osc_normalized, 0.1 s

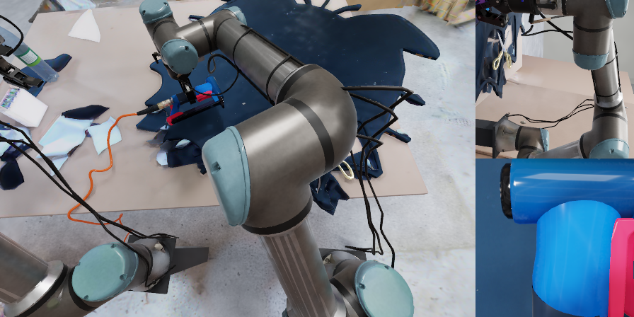R 581 224 124, -2 -2 -100, -88 -48 2, 49. L 432 534 391, -19 -97 -16, 5 -17 98, 88. Camera 70 -23 741, 39 7 -92, 7 -100 -5

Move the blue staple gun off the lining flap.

[0.006, 0.012, -0.004, 0.005, -0.003, 0.000, 0.80, 0.000, 0.000, 0.000, 0.000, 0.000, 0.000, -1.00]
